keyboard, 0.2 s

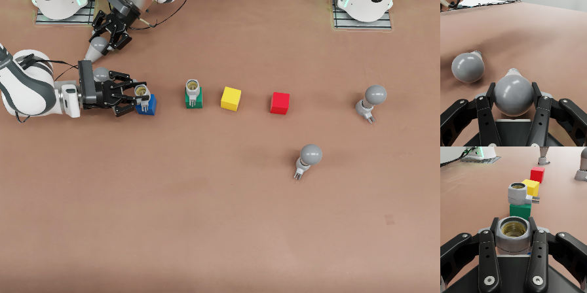R -216 944 482, 94 27 23, 24 0 -97, 42. L -389 1006 673, -66 36 -66, -71 -1 70, 59. Camera 1042, 1 95 31, 100 -1 0

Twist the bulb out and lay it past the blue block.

R> x40 L> x40
